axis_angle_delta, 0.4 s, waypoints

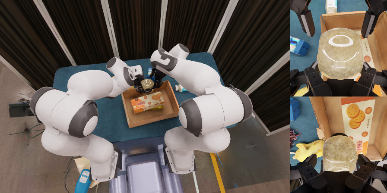R 403 -102 233, -3 50 -87, -100 -5 1, 85. L 394 -48 200, 4 -50 -87, -100 -8 0, 73. Camera -185 -22 1155, 46 -3 -88, -8 -100 -1

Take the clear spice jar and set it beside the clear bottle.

right position: -0.1 1.8 -3.5; rotation: 0.00 -0.28 0.96 1.6
left position: 0.0 0.0 0.1; rotation: -0.36 -0.93 -0.03 0.1; gripper: 3.3
